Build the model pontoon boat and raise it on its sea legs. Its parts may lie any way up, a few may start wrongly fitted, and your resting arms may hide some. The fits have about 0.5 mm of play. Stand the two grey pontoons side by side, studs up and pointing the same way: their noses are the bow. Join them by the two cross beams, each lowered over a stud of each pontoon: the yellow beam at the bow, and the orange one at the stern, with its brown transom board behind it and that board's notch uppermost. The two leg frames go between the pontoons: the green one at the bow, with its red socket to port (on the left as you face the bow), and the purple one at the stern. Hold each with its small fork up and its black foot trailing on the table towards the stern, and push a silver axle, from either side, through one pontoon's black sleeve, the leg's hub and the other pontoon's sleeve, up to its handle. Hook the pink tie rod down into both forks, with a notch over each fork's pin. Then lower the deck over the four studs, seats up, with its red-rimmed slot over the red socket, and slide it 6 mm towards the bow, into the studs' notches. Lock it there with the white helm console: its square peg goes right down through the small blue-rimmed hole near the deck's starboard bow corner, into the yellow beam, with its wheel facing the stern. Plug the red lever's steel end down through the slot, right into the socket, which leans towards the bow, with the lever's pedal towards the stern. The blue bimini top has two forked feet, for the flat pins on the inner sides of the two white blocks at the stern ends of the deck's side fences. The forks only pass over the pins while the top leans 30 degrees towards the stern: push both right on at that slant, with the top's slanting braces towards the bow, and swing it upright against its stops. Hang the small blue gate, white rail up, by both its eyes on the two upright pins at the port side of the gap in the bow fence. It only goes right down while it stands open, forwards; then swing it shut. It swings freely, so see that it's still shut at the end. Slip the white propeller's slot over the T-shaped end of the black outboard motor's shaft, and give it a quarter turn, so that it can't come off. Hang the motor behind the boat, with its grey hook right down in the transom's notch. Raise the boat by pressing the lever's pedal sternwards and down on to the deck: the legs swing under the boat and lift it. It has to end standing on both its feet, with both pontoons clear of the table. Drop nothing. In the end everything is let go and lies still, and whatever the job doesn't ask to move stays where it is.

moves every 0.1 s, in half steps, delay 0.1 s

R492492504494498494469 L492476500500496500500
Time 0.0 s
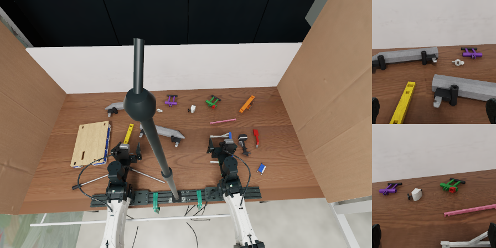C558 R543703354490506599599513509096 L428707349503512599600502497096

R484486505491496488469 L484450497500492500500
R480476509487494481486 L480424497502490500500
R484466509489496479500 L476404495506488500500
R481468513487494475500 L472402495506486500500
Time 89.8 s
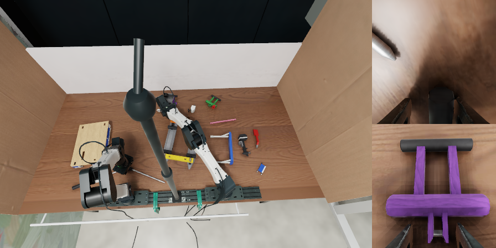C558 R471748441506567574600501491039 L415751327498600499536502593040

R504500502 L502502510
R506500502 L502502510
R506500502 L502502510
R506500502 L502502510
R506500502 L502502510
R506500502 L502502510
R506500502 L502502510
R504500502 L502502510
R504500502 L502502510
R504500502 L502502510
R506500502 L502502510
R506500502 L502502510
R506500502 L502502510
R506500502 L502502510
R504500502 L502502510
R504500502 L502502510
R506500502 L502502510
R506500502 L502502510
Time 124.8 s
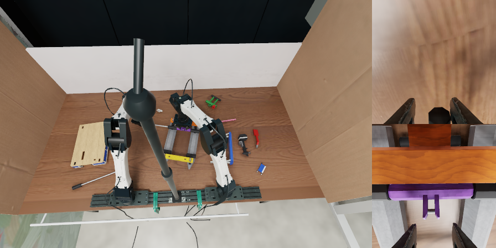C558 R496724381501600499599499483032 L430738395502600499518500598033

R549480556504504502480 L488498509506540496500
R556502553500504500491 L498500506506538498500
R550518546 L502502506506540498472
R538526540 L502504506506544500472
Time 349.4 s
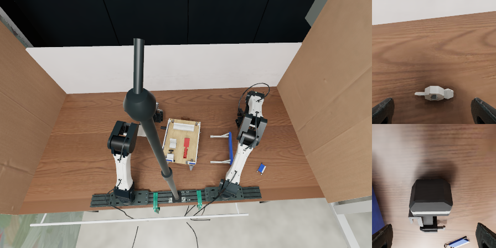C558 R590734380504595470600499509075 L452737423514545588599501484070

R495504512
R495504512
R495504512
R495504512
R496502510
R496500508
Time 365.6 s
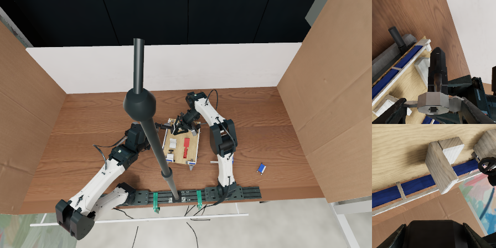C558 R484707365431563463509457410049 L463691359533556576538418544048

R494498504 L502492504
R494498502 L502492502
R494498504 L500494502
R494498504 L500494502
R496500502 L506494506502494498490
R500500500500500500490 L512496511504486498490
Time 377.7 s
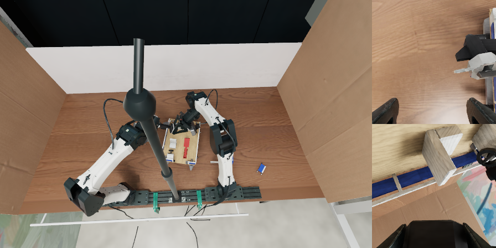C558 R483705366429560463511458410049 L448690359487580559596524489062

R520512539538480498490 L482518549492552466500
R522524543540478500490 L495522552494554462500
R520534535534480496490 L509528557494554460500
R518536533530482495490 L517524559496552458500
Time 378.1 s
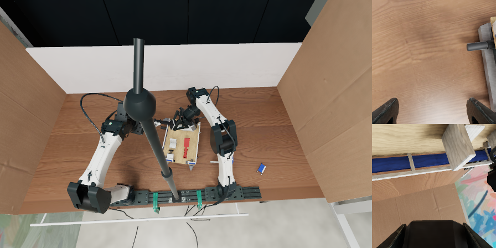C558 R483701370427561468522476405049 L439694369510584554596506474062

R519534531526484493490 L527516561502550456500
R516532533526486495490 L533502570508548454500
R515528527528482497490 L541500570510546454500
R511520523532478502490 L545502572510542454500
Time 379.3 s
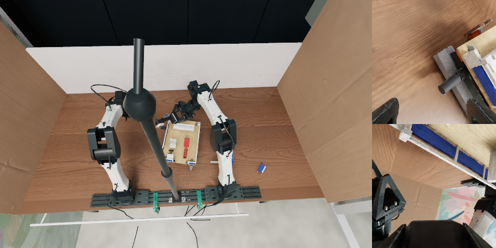C558 R483696379425562477547524415049 L449715395571566525565454439062

R516526535534482496490 L548506538508524468500
R516528533526486495490 L538498534511518475500
R519530531526488493490 L545502522507518474500
R519532531526488493490 L547496522509518476500
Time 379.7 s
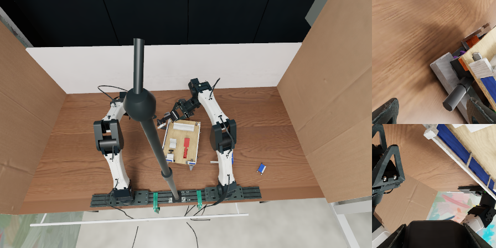C558 R483694382424561480552539424049 L452721400580557518553445436062

R516532533526488493490 L549498526509518476500
R517532529518492491490 L537494516507514482500
R517534527516492491490 L531490514507512482500
R517536525515494489490 L529486515509512484500
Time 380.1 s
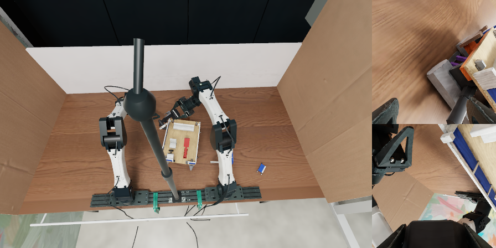C558 R483693384423561482555550433049 L457725403585551512545440433062

R517536525515494489490 L529488515511510485500
R517536523513496489490 L529492511509510486500
R517536523511498488490 L528490509507510486500
R517538523509498488490 L525488513509508486500
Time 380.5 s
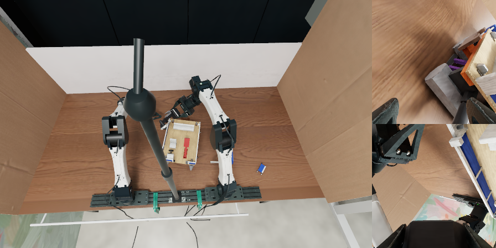C558 R483692385422561484557556440049 L460727405588546508539438432062

R517536525509498488490 L523488511509508488500
R517536525509498488490 L524486509507508488500
R517538521505500486490 L520482509508506490500
R517540517503502486490 L518482507508506492500
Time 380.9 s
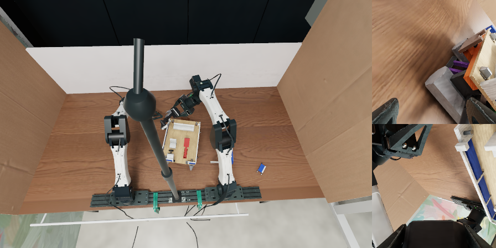C558 R483692386422561485558560444049 L461729406590544507536437431062

R517540515501504486490 L514480505508504492500
R517540513499504486490 L514480505508504494500
R517540513497504486490 L514480505508504494500
R517540511497504486490 L514482503506504494500
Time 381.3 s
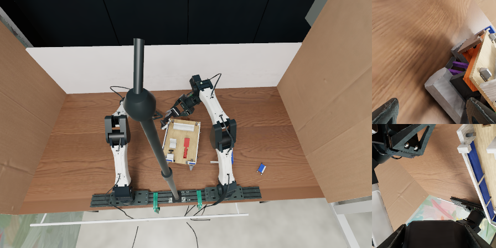C558 R483691387422561485558561446049 L462728406590543506535437431062

R517540513497504486490 L514482505508504494500
R517540513497504486490 L514482505508504494500
R517540513497504486490 L514482505508504494500
R517540513497504486490 L514482505506504494500
R517540513497504486490 L514482505506504494500
R515536511497504486490 L514482505506504494500
R512532507497504488490 L512480503508502494500
R512530507497504488490 L514480505508502494500
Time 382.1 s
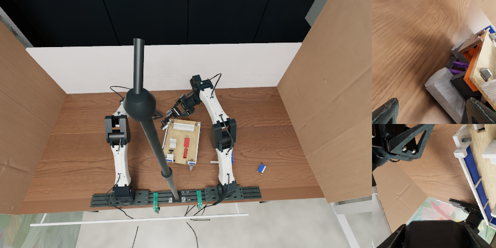C558 R484693387423562486559560445049 L462729406590543506535437431062

R512530507496504490490 L514480501506504494500
R510530506496504490490 L514482499504504494500
R510530506496504490490 L514480501504502494500
R512530507496504490490 L514480501506502494500
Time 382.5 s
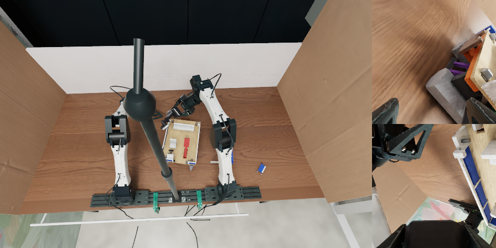C558 R484693387423562486559560445049 L462729407590543506535437430062

R510530506496504490490 L512482499504502494500
R510530506496504490490 L514482499504502494500
R510530506496504490490 L514482499504502494500
R510530506496504490490 L514482499502502494500
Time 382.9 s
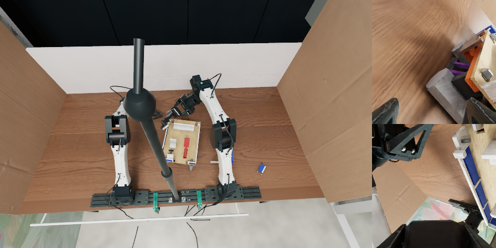C558 R484693388423562486559560445049 L462728407590543507535438430062

R510530506496504490490 L512482497502502494500
R510526502494502490490 L512482497502504494500
R508520502496502494490 L514482497502502494500
R506514502 L514480501504502494500
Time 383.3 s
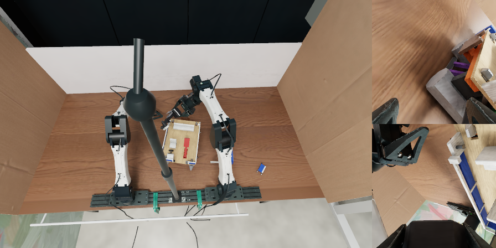C558 R485695388425565486560558445049 L462729406590543506535437430062

R506504510512494501490 L514482501504502494500
R505496520526486503490 L512482499504502494500
R507492526538478506490 L514482499504502494500
R506486532546474508490 L514482499504502494500
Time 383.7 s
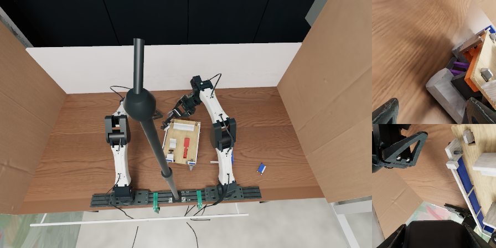C558 R485696389425565487562561450049 L462729407590543507535438430062

R506482534550472508490 L512482499502502494500
R506480534552470509490 L512482499502502494500
R504482534554470507490 L514482499502502494500
R504482532554470507490 L512482499502502494500
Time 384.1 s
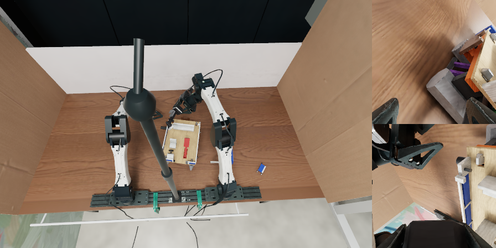C558 R487694394424565492564572472049 L462728407590543507535438430062

R504482532554470507490 L512482499502502494500
R506482532552470507490 L512482499502502494500
R506482532554470507490 L512482499502502494500
R507484530554470507490 L514482499504502494500
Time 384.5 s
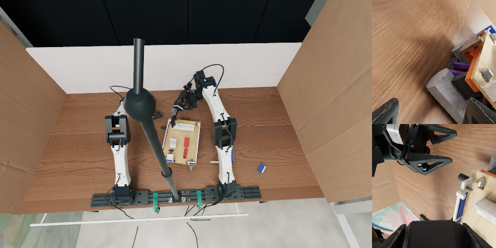C558 R488692398423564497564577499049 L462729407590543507535438430062

R507482530554470507490 L514482499504502494500
R505480528552470507490 L512482499502502494500
R505482530554470505490 L512482497502502494500
R505482528554470507490 L514482497502502494500
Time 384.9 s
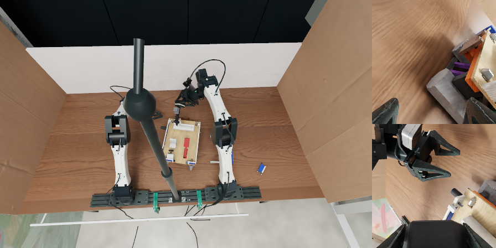C558 R489691402422563502561575525049 L462728407590543507535438430062

R505480528554468507490 L512482497502502494500
R507480526552468507490 L512482497502502494500
R505482526552468507490 L514482497502502494500
R505482522552470507490 L512482497502502494500
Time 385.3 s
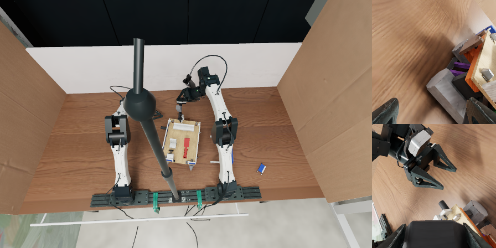C558 R491690407421561506555566551049 L462728407590543507535438430062

R503482522554470507490 L512482497502502494500
R505482522552470507490 L512482497502502494500
R507488518550468506490 L512482497502502494500
R507490520550468506490 L512482497502502494500
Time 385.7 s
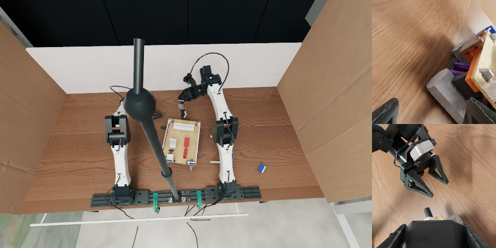C558 R492689411419557510546552572049 L462728407590543507535438430062

R507494522552468509490 L512482499502502494500
R505492520554468511490 L508486498
R507504516553468513490 L504488500
R510522508547468514490 L502490500
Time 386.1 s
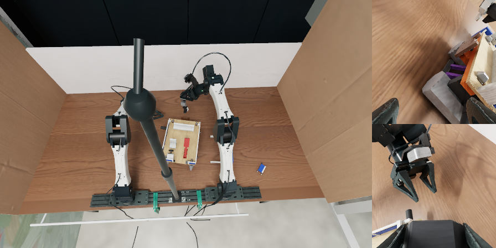C558 R494689415416552513533532589049 L463727406591540506532437429062

R512538495541470516490 L500490500
R511534486539472518490 L500490500
R507522476533474518490 L500492500
R499492470529480515490 L500492500
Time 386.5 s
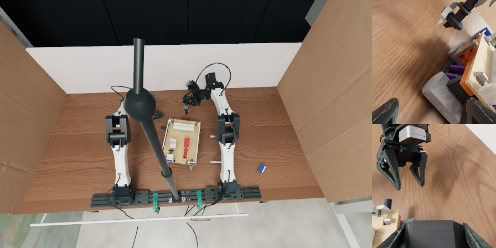C558 R497703417412546510521518596049 L463727406591540506532437429062

R494472468525486513490 L500492500
R494464468520490509490 L500492500
R493460472516492509490 L500492500
R491462476514494509490 L500492500
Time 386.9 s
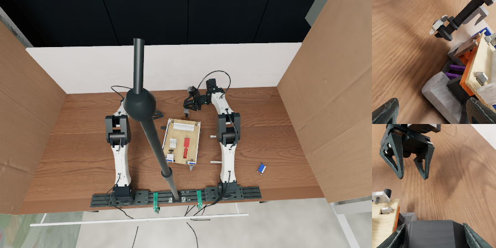C558 R497708414410542509515512598049 L463727406591540506532437429062

R491466476512494507490 L500492500
R491468476510494506490 L500490502
R491466478512494507490 L500490502
R491464480512494507490 L500490502
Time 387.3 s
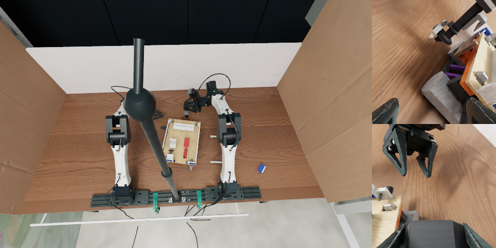C558 R497710412409542508514510598049 L463728406591540506532437429062

R491460482510496506490 L500490502
R491456486510496506490 L500490502
R491454488510496506490 L500490502
R490454490510496506490 L500490502
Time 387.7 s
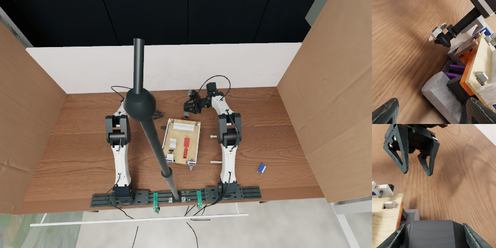C558 R498711411409541509514509599049 L463727406591540506532437429062

R491454488508496506490 L500490502
R491454488508496506490 L500490502
R491454488508496506490 L500490502
R491454488508496506490 L500492502
R491454488508496506490 L500492502
R491454488508496506490 L500492500
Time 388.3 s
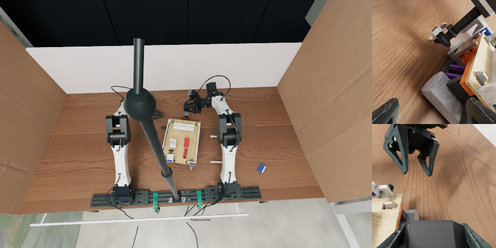C558 R497710411409541509513509599049 L463727406591540506532437429062

R492460492508496504490 L500492500
R494476494 L500492500
R496494496 L500492500
R496502498 L500494500
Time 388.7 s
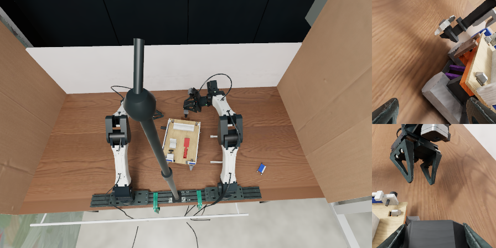C558 R497705410408539509512505599049 L463727406591540506532437429062

R496502498 L500494500
R496502498 L500492500
R496502498 L500492500
R496502498 L500494500
R496502498 L500494500
L500492500
L500492500
L500494500
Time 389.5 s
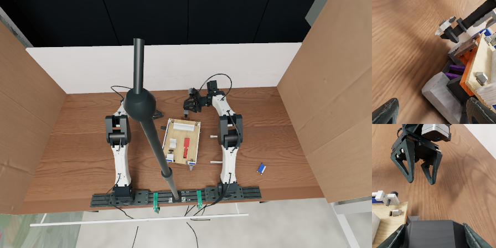C558 R497705409408539509512506599049 L463727406591540506532437429062

L500494500
L500492500
L500494500
R498514492500500496490 L500492500
R499528482502502492490 L500492500
R497540478498500494490 L500494500
R499538482492498496490 L500494500
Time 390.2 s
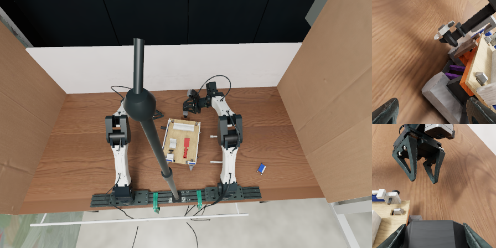C558 R496707408408539508511506599049 L463727406591540506532437429062

R501532488492498498490 L500492500
R500532490492498500490 L500492500
R500532492492498500490 L500494500
R502520494496498500490 L500494500
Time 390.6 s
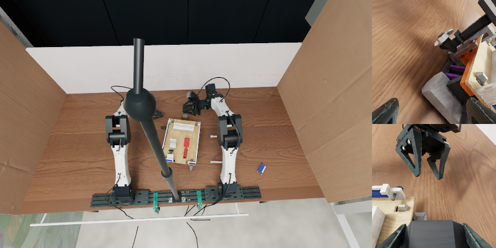C558 R496709406409540507510506599049 L463727406591540506532437429062

R502506498500500500490 L500494500
R502506500 L500494500
R502506500 L500494500
R502506500 L500494500
